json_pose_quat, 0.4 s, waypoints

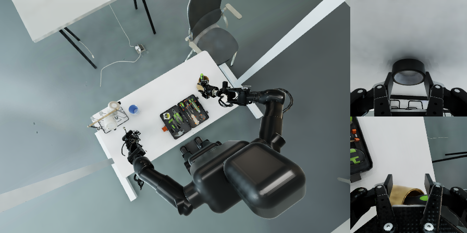R 483 -231 179, 69 19 -69, 72 -24 65, 55. L 472 417 23, 52 7 -85, -15 99 0, 51. Camera 259 119 1180, 13 -7 -99, -53 -85 -1
{"right": {"position": [0.483, -0.231, 0.179], "rotation": [0.163, 0.702, 0.595, 0.356], "gripper": 0.055}, "left": {"position": [0.472, 0.417, 0.023], "rotation": [0.270, -0.073, 0.960, 0.019], "gripper": 0.051}}

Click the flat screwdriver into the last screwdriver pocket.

{"right": {"position": [0.480, -0.279, 0.187], "rotation": [0.093, 0.791, 0.421, 0.434], "gripper": 0.056}, "left": {"rotation": [0.270, -0.073, 0.960, 0.018], "gripper": 0.031}}
